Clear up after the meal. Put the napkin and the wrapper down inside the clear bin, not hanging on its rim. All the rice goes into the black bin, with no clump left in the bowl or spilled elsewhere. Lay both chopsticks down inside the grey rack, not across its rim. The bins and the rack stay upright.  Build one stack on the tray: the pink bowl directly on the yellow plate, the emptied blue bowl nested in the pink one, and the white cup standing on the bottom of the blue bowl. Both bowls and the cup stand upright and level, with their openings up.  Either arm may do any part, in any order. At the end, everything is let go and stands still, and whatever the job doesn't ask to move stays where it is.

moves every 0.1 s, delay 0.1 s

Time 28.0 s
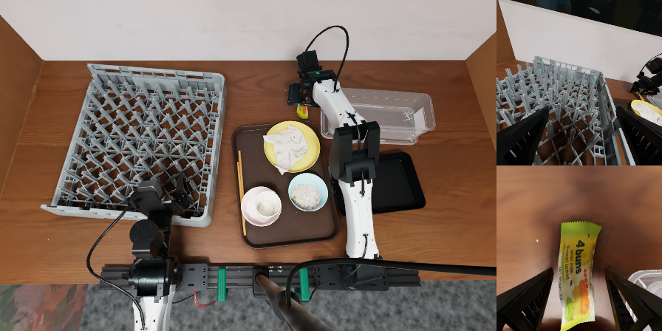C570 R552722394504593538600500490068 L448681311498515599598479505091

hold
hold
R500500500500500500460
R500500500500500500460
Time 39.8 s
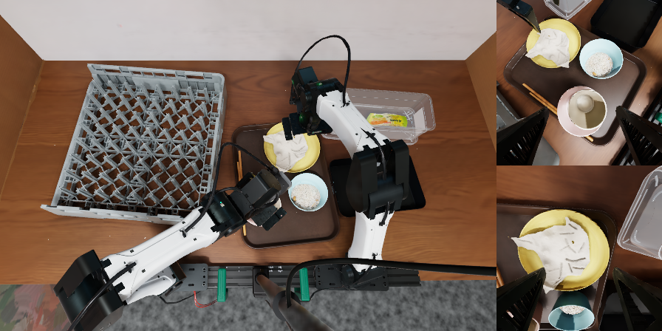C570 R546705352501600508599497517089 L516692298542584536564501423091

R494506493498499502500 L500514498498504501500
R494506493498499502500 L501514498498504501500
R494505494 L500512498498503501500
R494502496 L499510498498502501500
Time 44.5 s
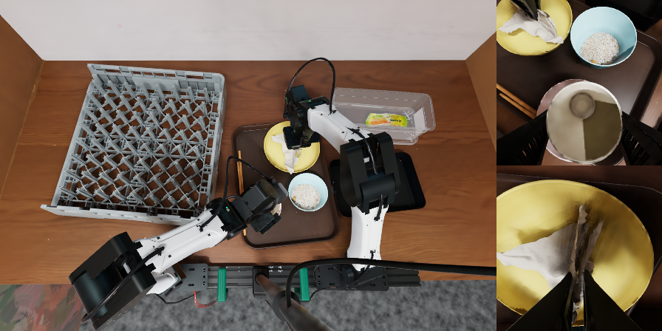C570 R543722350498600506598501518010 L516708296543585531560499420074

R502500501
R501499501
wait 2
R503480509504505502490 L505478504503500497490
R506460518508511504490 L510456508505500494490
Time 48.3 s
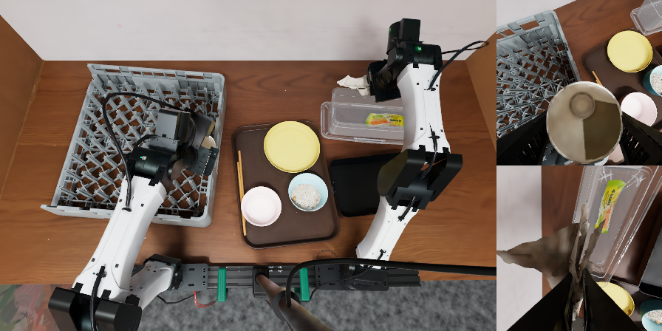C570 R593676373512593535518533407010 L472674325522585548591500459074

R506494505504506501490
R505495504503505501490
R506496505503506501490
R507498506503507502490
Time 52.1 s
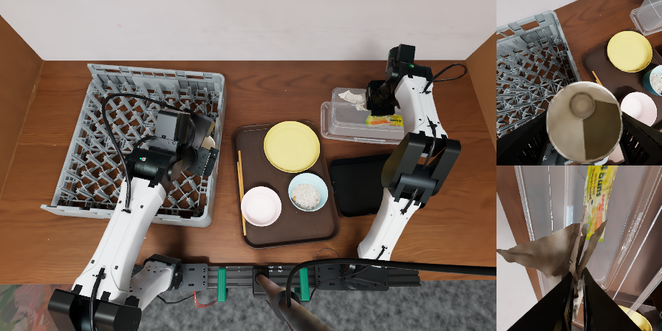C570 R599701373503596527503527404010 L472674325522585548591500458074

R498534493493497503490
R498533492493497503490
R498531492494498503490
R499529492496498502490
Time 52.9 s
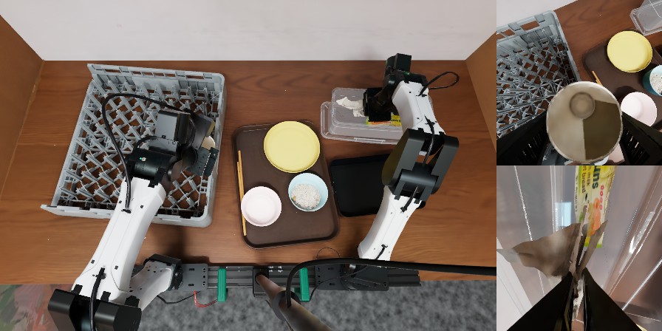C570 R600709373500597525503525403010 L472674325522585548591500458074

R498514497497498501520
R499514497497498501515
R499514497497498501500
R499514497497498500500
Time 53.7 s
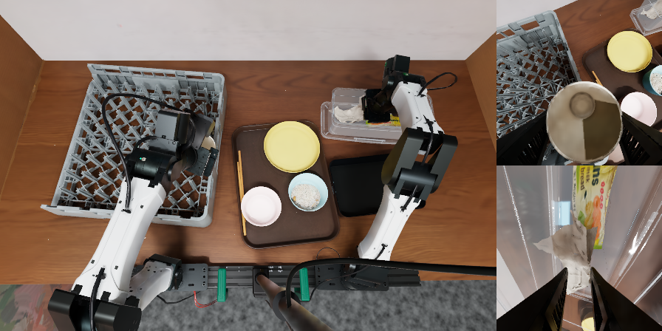C570 R600711373500597524504524403029 L472674325522585548591500458074

R499504498
R499503498
R499503498
R500502499
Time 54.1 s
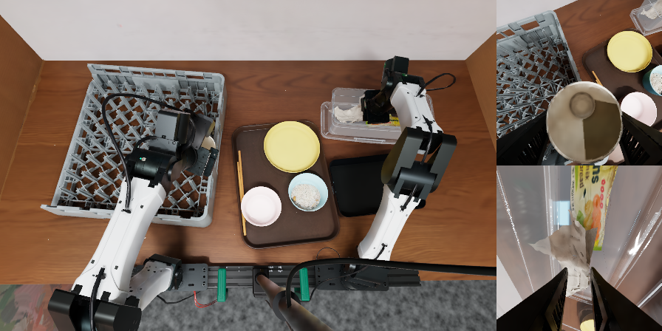C570 R600712373500597524505524403029 L472674325522585548591500458074

R500501499
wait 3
R496482502502498499500
R491463504504496498500
R489441506507494497500
R487419513512491495500
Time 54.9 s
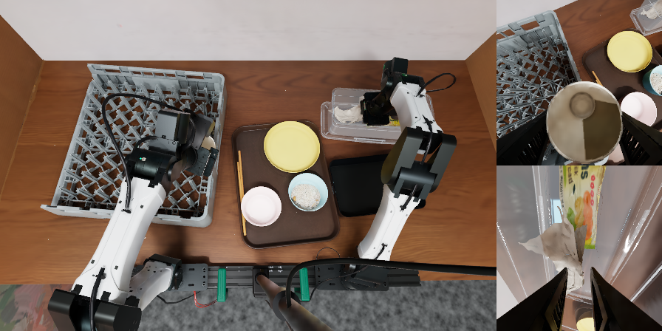C570 R599712370499598519506519402029 L472674325522585548591500458074

R490425516513493495500
R486434505513491495500
R481448489509489494500
R479458482505489495500
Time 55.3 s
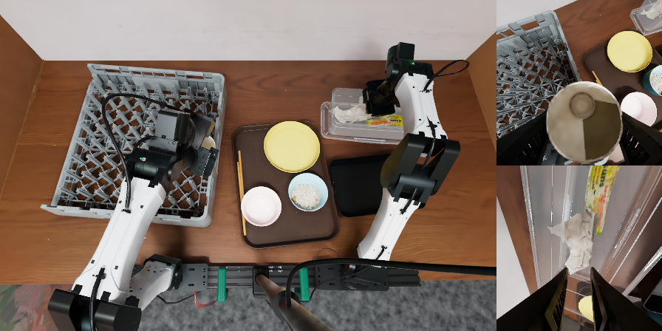C570 R595698371499597524513524404029 L472674325522585548591500458074

R475466479506488494500
R474474474507487493500
R474478472507487493500
R473478471508486492505
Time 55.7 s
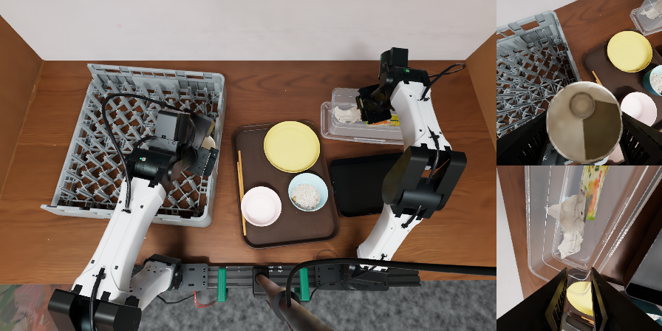C570 R588694362500597526526525407029 L472674325522585548591500458074

R472480471510486492505
R472482471509487492500
R472484471509487492500
R473485471509486492500
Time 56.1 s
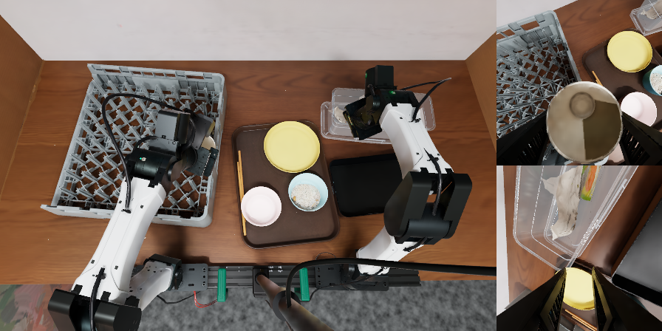C570 R579693353501595531539528412033 L472674325522585548591500458074

R475487471509487493500
R474487471509487493500
R474488471510487493500
R474488473509487493500
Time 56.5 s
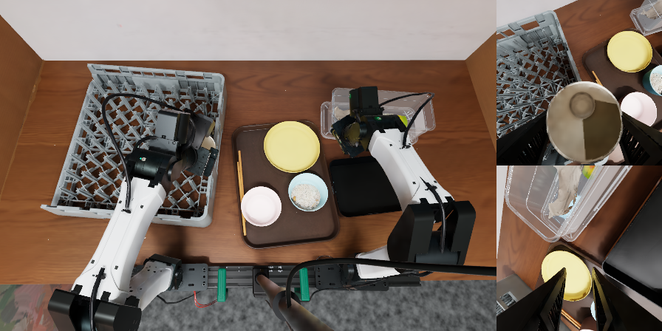C570 R569694341502593537554530422033 L472674325522585548591500458074

R475488472509487493500
R474489472510487493500
R476490473510488493500
R476490474510489493500
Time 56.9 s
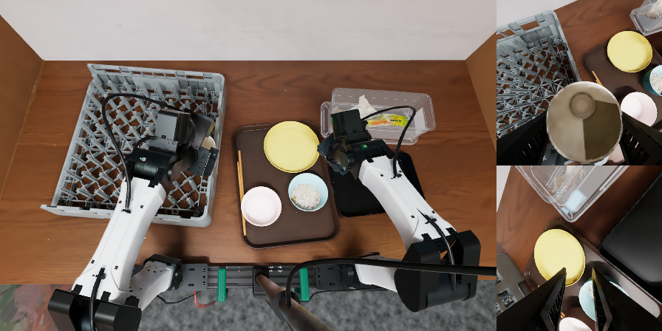C570 R560694331501591542567531433033 L472674325522585548591500458074

R476491473510489493500
R477492474509490494500
R477491475510490494500
R476491475510490495500
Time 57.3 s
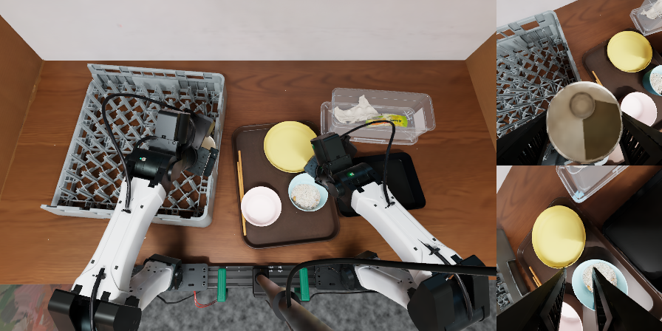C570 R551695320500588547579529446033 L472674325522585548591500458074

R478491476510491495500
R478492476510492496500
R477493474510492496500
R479493476510493497500
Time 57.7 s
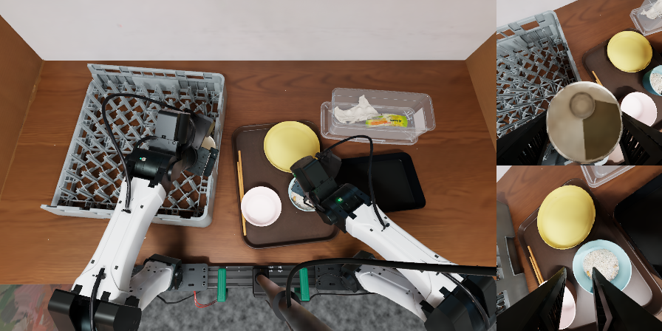C570 R542696310497585552589526462033 L472674325522585548591500458074

R479496477510493496500
R481499477510493496500
R483499480510494497500
R487502488509495498500
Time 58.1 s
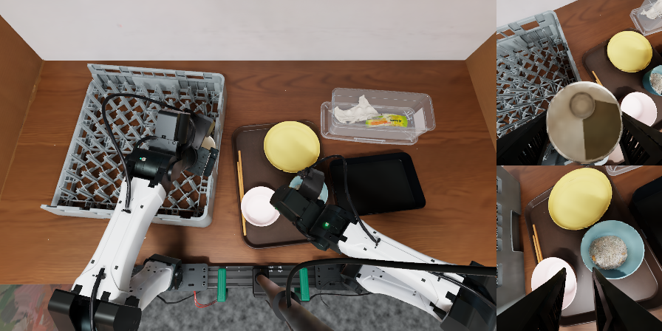C570 R533698300494582556595522477033 L472674325522585548591500458074

R489504494509496499500
R492507496508496498500
R494506496506497497500
R495503498506498498500
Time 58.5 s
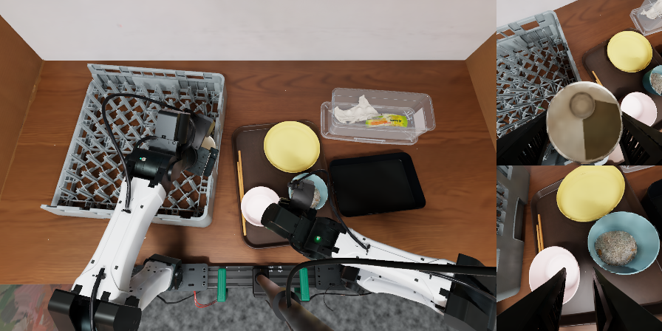C570 R529702297492579561597520486033 L472674325522585548591500458074

R496501501505498500500
R498502503505499500500
R498503503505498500500
R498503503505498500500
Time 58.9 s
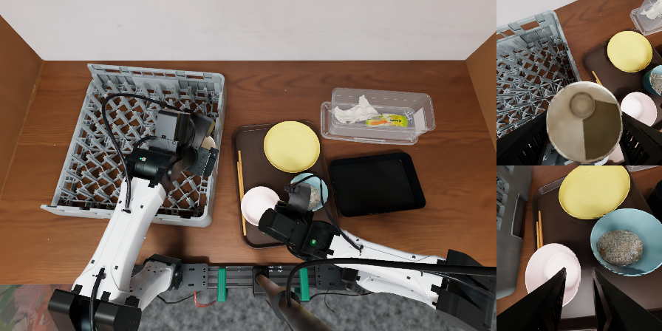C570 R528704297491578563597520489033 L472674325522585548591500458074

R498503502504497499500
R498500502504498499500
R499497501503498499500
R499495501503499500500
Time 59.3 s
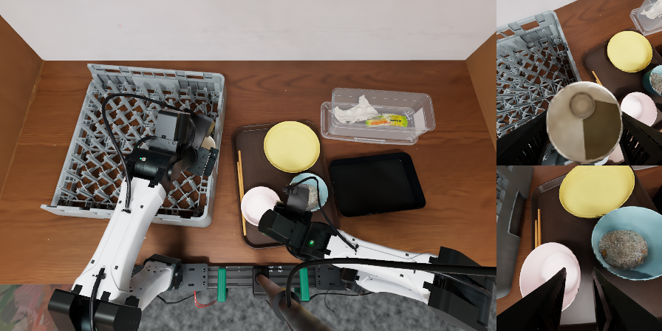C570 R528707297491577564598519491033 L472674325522585548591500458074

R498494501503499501500
R498494501503500501500
R498494502503500501500
R498494502503500501500
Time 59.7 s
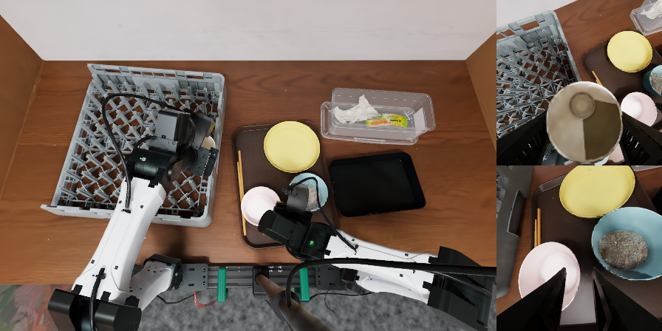C570 R528707297491576564598518492033 L472674325522585548591500458074

R499495502
R499496501
R499497500
hold
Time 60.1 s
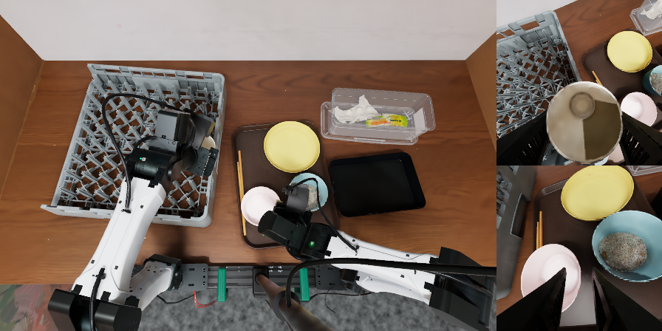C570 R527706298491575565598519492033 L472674325522585548591500458074

hold
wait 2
R498508500
R496515501
R497520500
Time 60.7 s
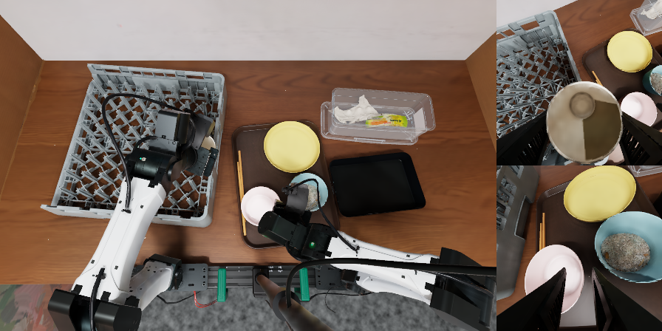C570 R526706298489574567597521493033 L472674325522585548591500458074

R501520498498500497500
R502517498
R502515498
R502515498
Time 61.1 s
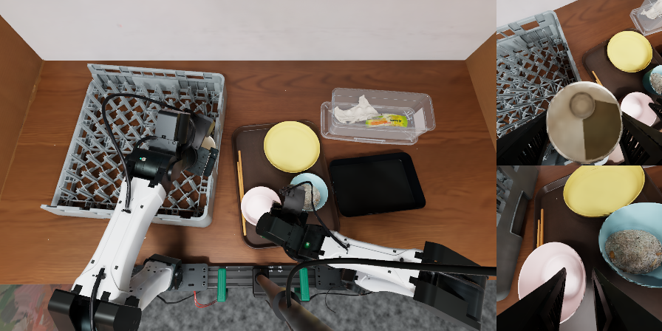C570 R525710298488574567597522493033 L472674325522585548591500458074

R502515498
R503515499
R503515499
R504512499
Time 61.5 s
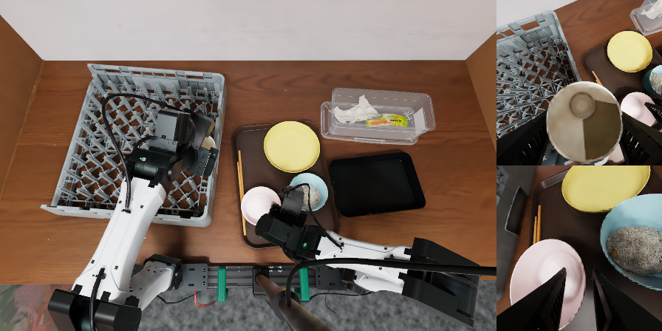C570 R525713298488574567597522493033 L472674325522585548591500458074

R503509498
R503507499
R503506499
R503506499
R503506499
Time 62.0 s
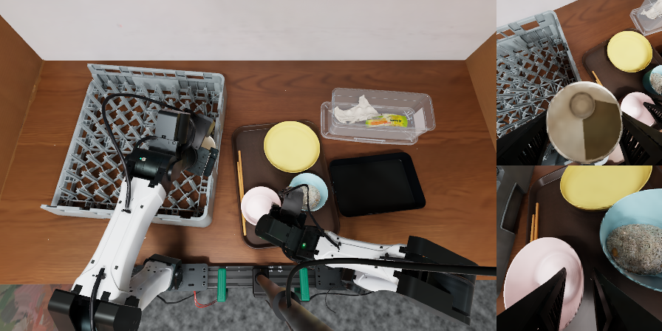C570 R525715298489574566598521493033 L472674325522585548591500458074

R502504499
R501502500
hold
hold
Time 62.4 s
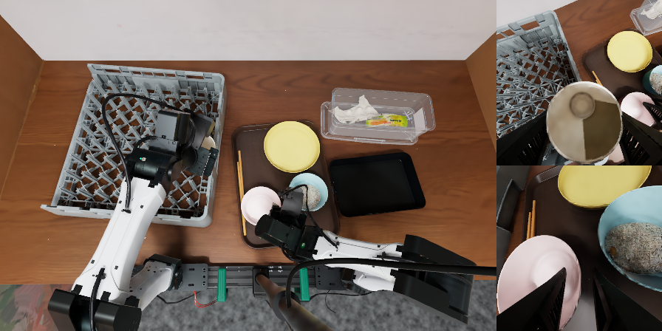C570 R526716298490575566598519493033 L472674325522585548591500458074

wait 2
R500502500499501501494
R500504500499501500494
R500503500500500500469
R500502500500500501472
R500501500500500501492
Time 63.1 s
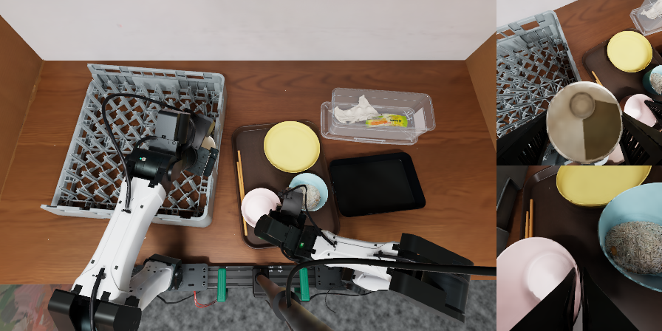C570 R525716298490575566598519492007 L472674325522585548591500458074

R501502499499500500494
R501502499499500500494
R501502499499500500494
R496480504501500503494
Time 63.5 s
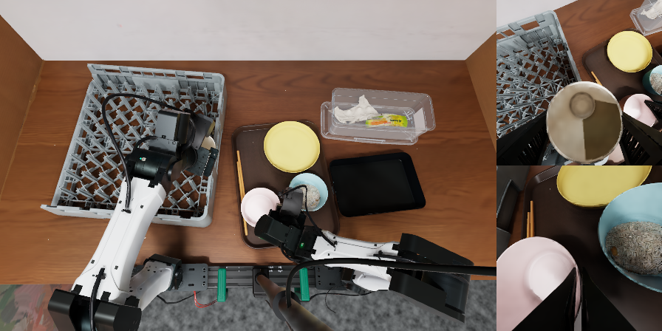C570 R525716298490574566598520492006 L472674325522585548591500458074

R492458509502500506494
R495444523504497507494
R496436538506494509494
R505454541505491503494
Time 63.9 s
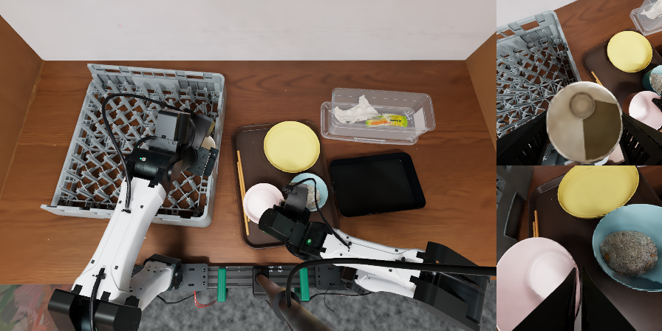C570 R528708301490574566597523490006 L472674325522585548591500458074

R509472539503487499494
R507483535502486497494
R505484536502485498494
R503484539503485499494
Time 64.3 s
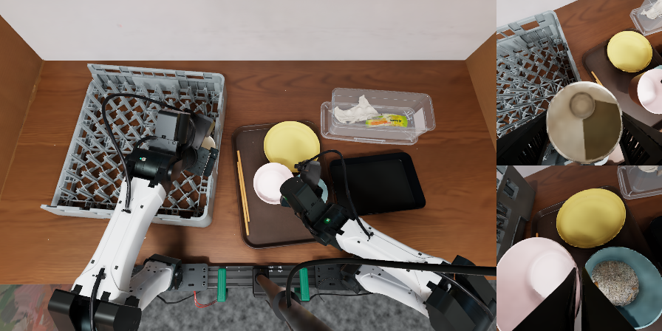C570 R535702314488573567597522493006 L472674325522585548591500458074

R504484542503485499494
R504483542504485499495
R503481543504485500495
R503480544505485500495
